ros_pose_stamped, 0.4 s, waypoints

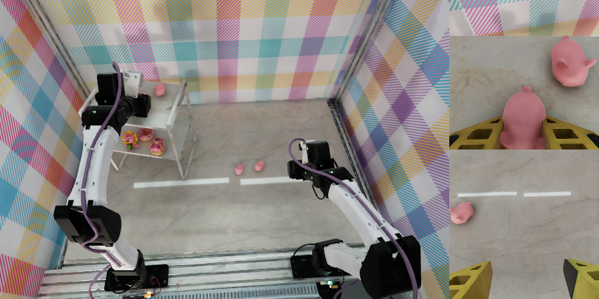R 307 -274 150, 63 0 -78, 1 -100 0, 57. L 468 257 353, 80 -16 -58, -20 -98 0, 21. Camera -161 28 977, 56 -3 -83, -6 -100 0
right_pose: {position: {x: 0.3069, y: -0.2738, z: 0.1497}, orientation: {x: 0.943, y: 0.005, z: 0.332, w: 0.000}}
right_gripper: {position: 0.0571}
left_pose: {position: {x: 0.4682, y: 0.2575, z: 0.3531}, orientation: {x: 0.883, y: -0.090, z: 0.458, w: 0.045}}
left_gripper: {position: 0.0214}

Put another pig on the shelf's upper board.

right_pose: {position: {x: 0.3069, y: -0.2738, z: 0.1494}, orientation: {x: 0.943, y: 0.006, z: 0.332, w: 0.000}}
right_gripper: {position: 0.0584}
left_pose: {position: {x: 0.4682, y: 0.2569, z: 0.3520}, orientation: {x: 0.883, y: -0.090, z: 0.458, w: 0.045}}
left_gripper: {position: 0.0516}
